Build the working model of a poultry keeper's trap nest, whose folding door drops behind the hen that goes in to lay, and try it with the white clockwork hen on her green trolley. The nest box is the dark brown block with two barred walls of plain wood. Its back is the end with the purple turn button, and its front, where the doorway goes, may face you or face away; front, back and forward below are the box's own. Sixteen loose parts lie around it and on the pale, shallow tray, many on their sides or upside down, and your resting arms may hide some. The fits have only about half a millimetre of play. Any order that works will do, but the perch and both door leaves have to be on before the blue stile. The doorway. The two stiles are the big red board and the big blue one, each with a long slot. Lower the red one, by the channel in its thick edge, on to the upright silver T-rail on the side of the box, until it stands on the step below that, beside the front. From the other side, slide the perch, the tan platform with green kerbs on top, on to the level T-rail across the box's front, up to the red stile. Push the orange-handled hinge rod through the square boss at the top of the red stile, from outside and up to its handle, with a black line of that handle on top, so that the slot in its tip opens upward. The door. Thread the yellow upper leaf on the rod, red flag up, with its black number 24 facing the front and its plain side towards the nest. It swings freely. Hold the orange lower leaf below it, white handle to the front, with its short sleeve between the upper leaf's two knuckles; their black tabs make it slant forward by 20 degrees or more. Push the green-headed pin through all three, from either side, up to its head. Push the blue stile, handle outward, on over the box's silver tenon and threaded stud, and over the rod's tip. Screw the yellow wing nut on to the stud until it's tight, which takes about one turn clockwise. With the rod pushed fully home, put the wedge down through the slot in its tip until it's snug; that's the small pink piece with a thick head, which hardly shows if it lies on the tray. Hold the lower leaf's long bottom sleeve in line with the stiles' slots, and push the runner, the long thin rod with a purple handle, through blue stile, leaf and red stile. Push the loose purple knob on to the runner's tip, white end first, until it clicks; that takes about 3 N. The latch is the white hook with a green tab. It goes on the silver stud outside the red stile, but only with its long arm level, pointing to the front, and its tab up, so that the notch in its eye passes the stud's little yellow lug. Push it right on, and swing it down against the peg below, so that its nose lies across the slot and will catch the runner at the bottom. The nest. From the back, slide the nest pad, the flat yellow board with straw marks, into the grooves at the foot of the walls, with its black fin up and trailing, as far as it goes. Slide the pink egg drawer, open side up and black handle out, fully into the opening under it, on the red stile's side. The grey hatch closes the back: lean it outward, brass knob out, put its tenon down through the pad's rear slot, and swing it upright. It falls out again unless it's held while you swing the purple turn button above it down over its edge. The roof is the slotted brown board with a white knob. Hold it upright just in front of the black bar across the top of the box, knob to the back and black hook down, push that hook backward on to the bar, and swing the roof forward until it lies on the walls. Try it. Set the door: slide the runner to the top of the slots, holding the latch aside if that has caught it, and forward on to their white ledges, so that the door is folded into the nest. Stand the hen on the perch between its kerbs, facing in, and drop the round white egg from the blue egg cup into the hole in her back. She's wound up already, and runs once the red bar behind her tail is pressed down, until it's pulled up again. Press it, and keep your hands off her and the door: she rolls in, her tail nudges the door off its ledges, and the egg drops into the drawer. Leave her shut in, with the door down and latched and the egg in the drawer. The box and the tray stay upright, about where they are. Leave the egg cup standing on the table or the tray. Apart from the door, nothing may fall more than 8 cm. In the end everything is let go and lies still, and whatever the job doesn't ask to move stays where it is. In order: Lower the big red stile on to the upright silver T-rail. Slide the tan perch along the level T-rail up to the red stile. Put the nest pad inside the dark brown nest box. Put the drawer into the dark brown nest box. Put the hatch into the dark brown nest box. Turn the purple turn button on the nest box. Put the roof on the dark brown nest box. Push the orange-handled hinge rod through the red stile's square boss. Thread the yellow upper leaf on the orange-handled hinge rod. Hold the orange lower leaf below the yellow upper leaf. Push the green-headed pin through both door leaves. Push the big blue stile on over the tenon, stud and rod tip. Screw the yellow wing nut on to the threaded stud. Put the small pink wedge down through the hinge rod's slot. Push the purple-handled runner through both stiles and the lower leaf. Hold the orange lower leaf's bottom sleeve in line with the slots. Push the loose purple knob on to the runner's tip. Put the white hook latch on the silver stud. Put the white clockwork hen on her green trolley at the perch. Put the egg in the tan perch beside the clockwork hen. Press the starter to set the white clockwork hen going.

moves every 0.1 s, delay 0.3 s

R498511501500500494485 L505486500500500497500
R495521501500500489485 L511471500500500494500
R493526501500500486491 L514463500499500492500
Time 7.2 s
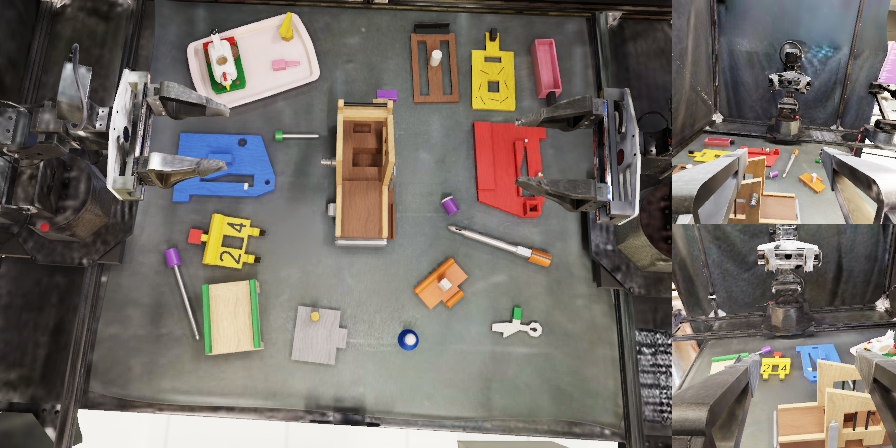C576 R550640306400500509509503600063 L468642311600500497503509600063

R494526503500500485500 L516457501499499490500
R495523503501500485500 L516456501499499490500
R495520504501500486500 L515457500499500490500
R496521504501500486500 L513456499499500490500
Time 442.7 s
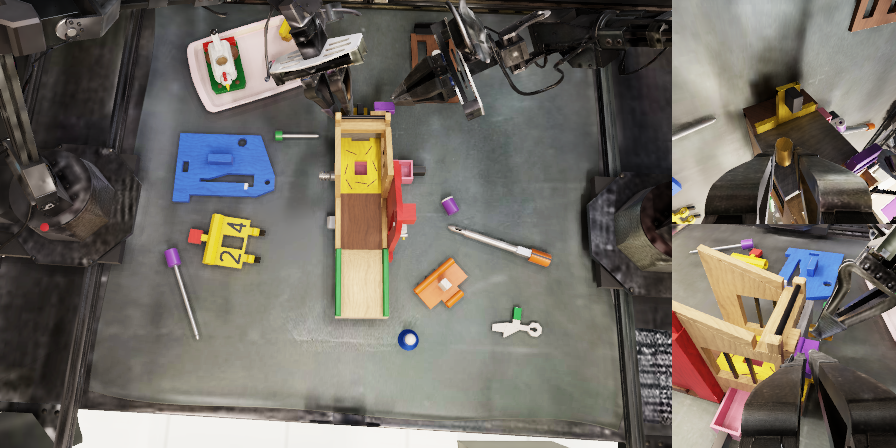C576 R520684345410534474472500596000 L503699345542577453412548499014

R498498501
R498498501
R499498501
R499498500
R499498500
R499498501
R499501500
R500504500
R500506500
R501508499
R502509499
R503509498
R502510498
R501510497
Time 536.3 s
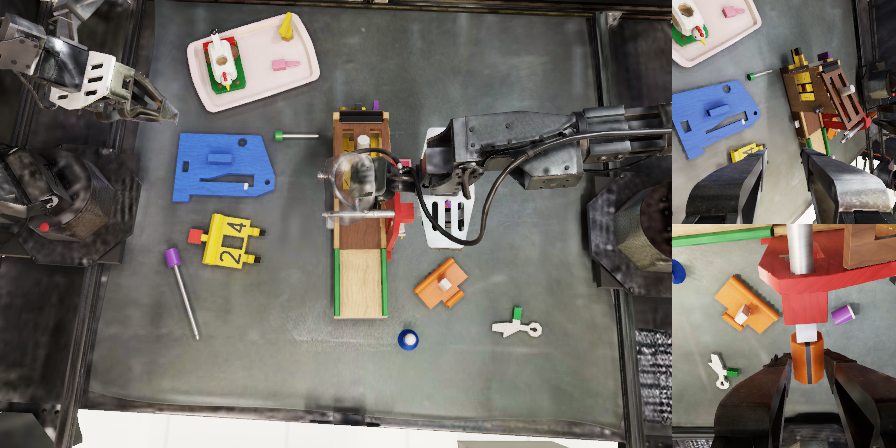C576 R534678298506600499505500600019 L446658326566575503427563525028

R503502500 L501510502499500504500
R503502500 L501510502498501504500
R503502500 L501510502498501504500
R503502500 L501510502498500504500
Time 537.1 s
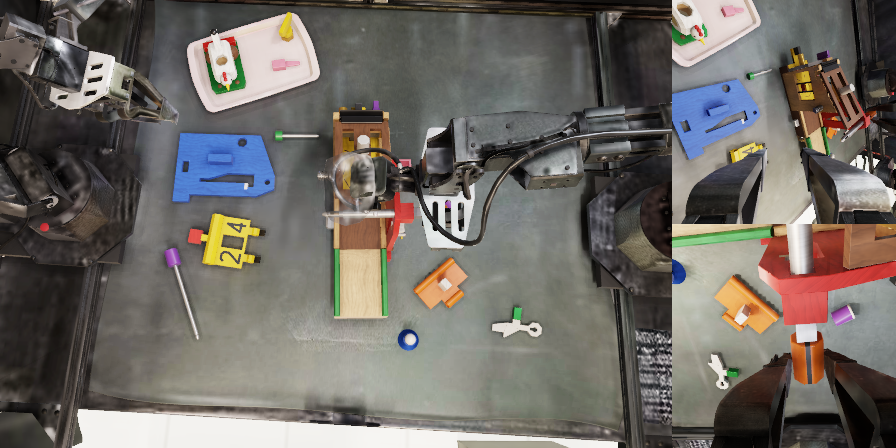C576 R534678298505600499505500600019 L446658326566575503427563525028

R503502500 L502509502499501503500
R502502500 L501509502498500504500
R503502500 L501510503498500504500
R502502501500500499518 L501510503499500504500
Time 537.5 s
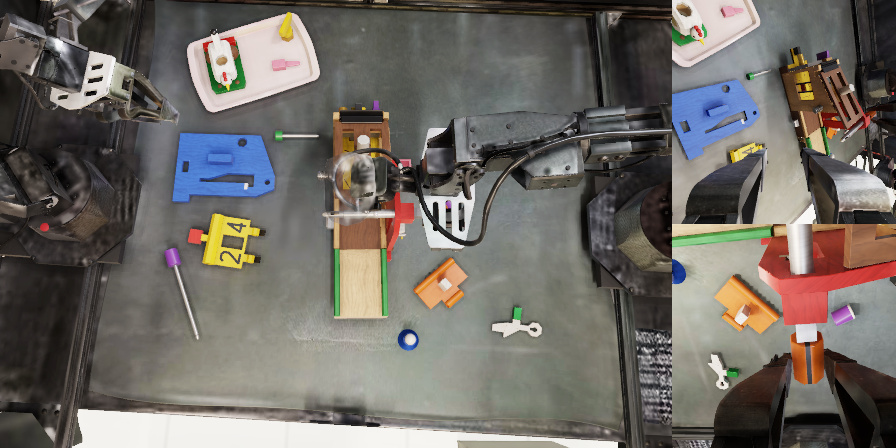C576 R534678298505600499505500600019 L446658325566575503427563526028

R502501500500500499518 L502510503499500504500
R502501500500500499515 L502509502499500503500
R502501500 L501510502498500503500
R502501500 L501509501498501503500
R502502500 L501510501498501504500
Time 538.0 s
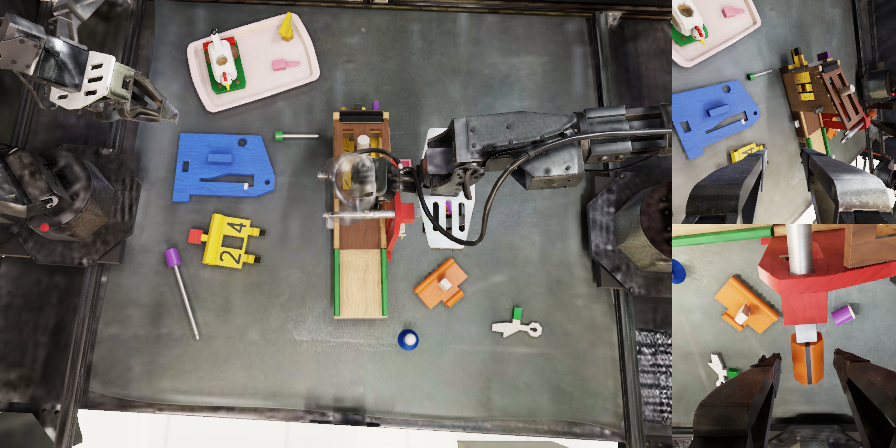C576 R534678298505600499505500600035 L446658326566575504427563526028

R502501500 L501510502499500504500
R502491500 L501510502499500504500
R501481501 L501509502499500504500
R504473500500500503500 L501510501498501504500
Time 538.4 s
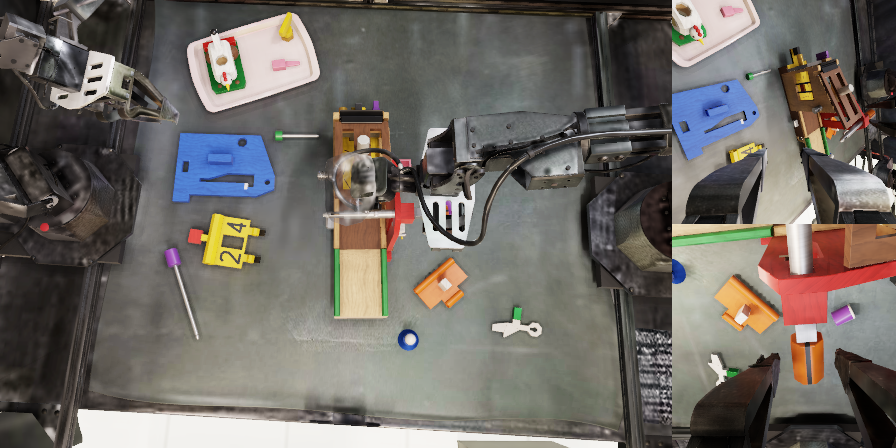C576 R534678298505600499505500600036 L446658326566575503427564525028

R508470500500500506500 L502510501498501504500
R520473500500500510500 L501509502499501503500
R531481499500499512500 L502509502499501503500
R537490499501498515500 L502510502499501504500
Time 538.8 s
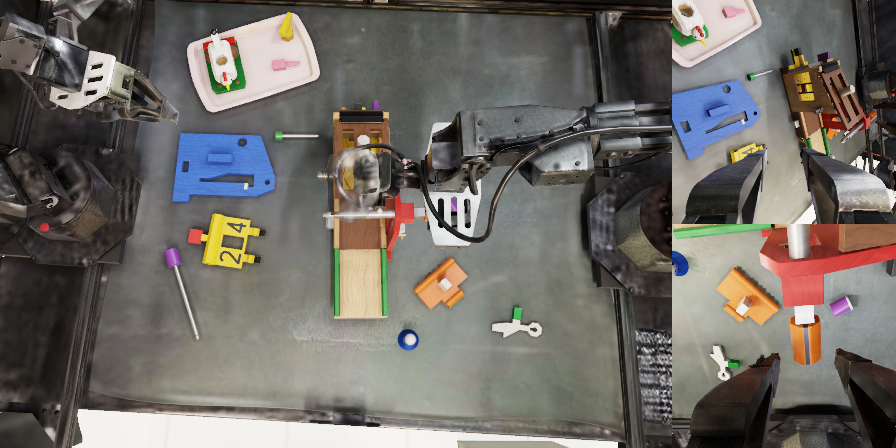C576 R535671298503600499505500600036 L446658325566575503427563525028

R539497499501498516500 L501510503499500504500
R528509498501498516465 L501509502498500504500
R517517499501498516465 L501510502498500504500
R501526499502498516478 L502509502498500503500
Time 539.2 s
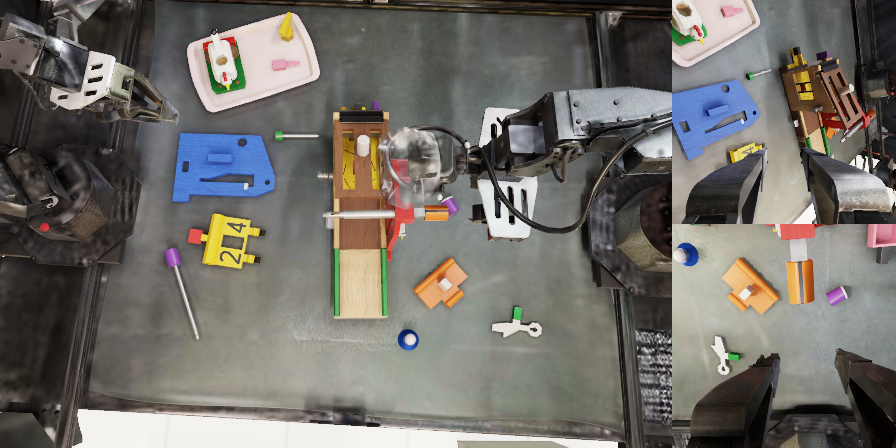C576 R547665298485599500504501600036 L446658325566575503427563526028

R493528499502498516500 L501510502498500504500
R491523499501498511500 L501509502499500504500
R490519500501498509500 L501510503499500504500
R490517500501499507500 L502510503499500504500
